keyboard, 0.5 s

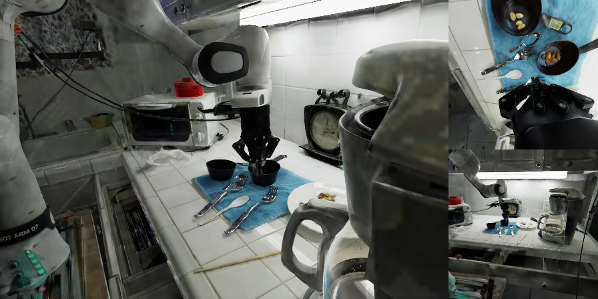R 65 304 613, 0 99 -14, 90 6 42, 6. Camera 374, -3 36 93, 100 7 0

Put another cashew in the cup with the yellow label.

> a37 w43 i2 e1 x6
